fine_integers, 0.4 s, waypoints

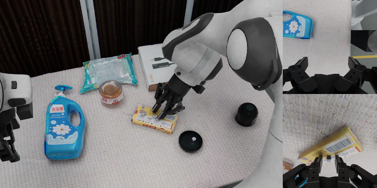R 497 -170 43, -19 59 -79, -95 -31 1, 28. L 324 247 296, -3 -1 -100, -100 -1 3, 85. Camera -111 45 949, 61 -15 -78, -24 -97 0
49726,-16991,4312,-21448,15678,7442,2787,32379,24656,29615,22147,-21817,-220,8495

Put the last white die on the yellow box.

49177,-17618,7579,-21993,16074,6620,2823,32380,24656,29615,22147,-21817,-220,8494
